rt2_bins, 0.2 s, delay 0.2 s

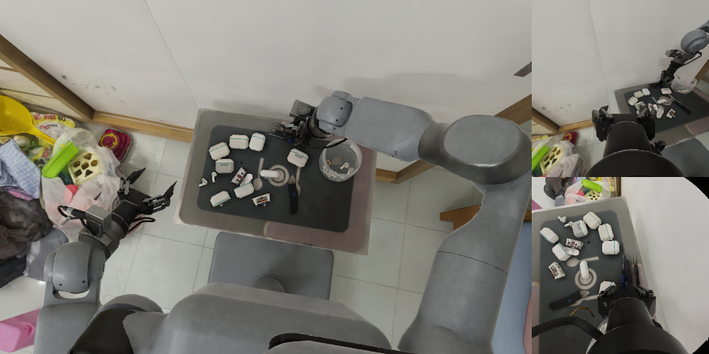R 504 -2 13, 3 26 -96, 99 -16 -1, 14. L 294 336 189, 78 -19 -60, -24 -97 -1, 88. Camera 158 34 1023, 21 4 -98, 16 -99 0

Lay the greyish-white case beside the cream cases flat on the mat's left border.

0 129 127 144 128 128 128 171 138 115 116 138 138 109 101
